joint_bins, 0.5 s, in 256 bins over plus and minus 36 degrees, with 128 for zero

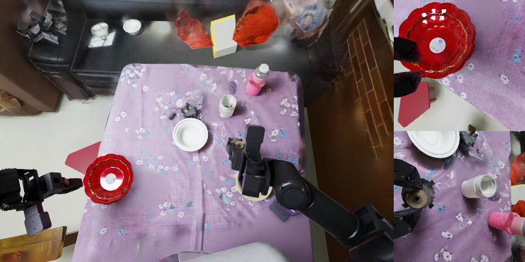R joints -27 -43 50 -125 -100 29 -82, 420 -118 148, 57 -2 -82, -3 -100 0, 31. L joints 96 72 71 -110 -42 -46 -37, 223 461 116, 8 -15 -99, -49 85 -17, 12. Camera 208 22 887, 33 3 -94, 9 -100 0

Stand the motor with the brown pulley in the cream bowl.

167 88 125 87 144 93 127 0 128 128 128 128 128 128 128 33
